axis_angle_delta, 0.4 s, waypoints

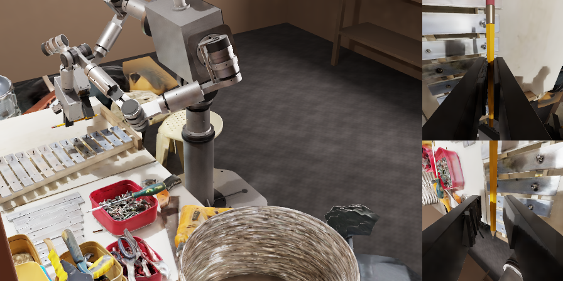R 347 -13 154, -1 64 -77, -1 -77 -64, 26. L 428 -6 153, 0 -35 -94, 1 -94 35, 6. Camera 860 1678 1080, -45 -73 -52, -85 53 0

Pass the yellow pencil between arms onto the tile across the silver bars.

right position: 0.0 0.6 -0.5; rotation: -0.82 -0.51 -0.26 0.1; gripper: 2.2
left position: 0.0 0.0 0.0; rotation: -0.16 -0.32 -0.93 0.1; gripper: 0.3
